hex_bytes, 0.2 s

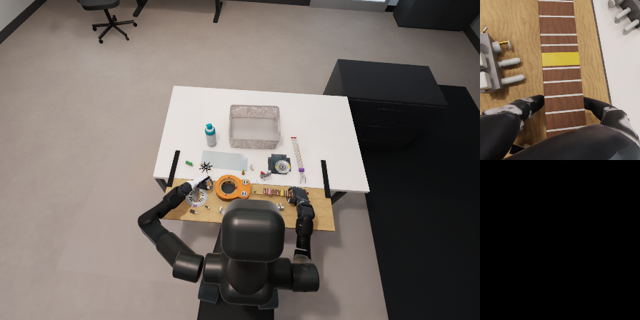R 297 1241 515, -46 86 23, 21 -15 97, 32, tips -17 92 168, -16 147 178, -33 104 137, -39 104 115, -53 104 115. L -139 1247 576, 90 38 -23, 18 16 97, 7, tips 42 114 145, 40 153 143, 50 116 106, 63 116 91, 86 113 82. Camera 1286, 2 86 52, 100 -2 0

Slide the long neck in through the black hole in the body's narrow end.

82B7F483A7FC80C806C0880080080080080080080080080080080080080080080080D8038348017FB7F8E99800800800800800800800800800800800800800800800
